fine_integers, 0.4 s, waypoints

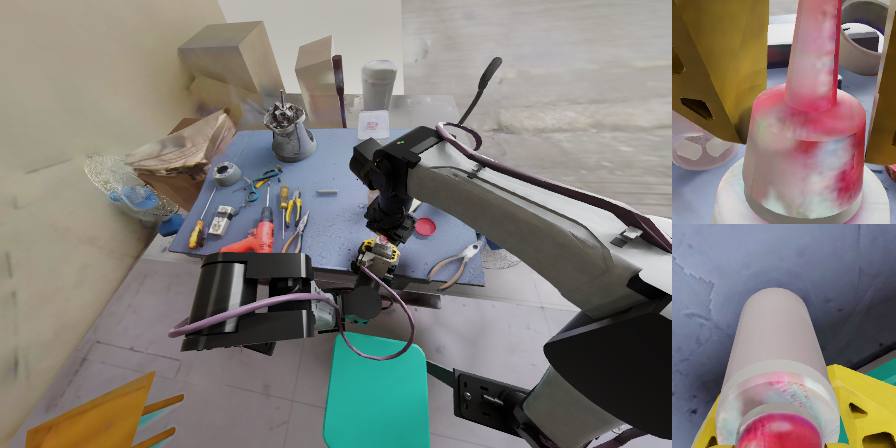R 275 -21 131, 1 0 -100, -44 -90 -1, 24. L 266 -17 84, 98 -18 -7, -18 -98 0, 41. Camera 60 -2 568, 45 21 -87, 23 -97 -12
27503,-2094,13085,-30551,7164,-118,2410,26565,-1651,8399,22012,-2006,20471,4101

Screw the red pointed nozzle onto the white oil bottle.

27594,-1897,13159,-30458,7607,-16,4362,26537,-1576,8416,22058,-1973,20554,2678
